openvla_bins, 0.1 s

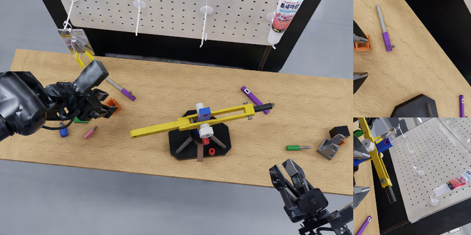R 251 121 846, -46 -82 34, 80 -22 56, 42. L -194 -39 1002, 45 -1 89, 59 75 -29, 44. Camera 1164, 0 -36 -93

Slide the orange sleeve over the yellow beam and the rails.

128 128 128 128 128 128 102 126 129 132 127 126 127 106
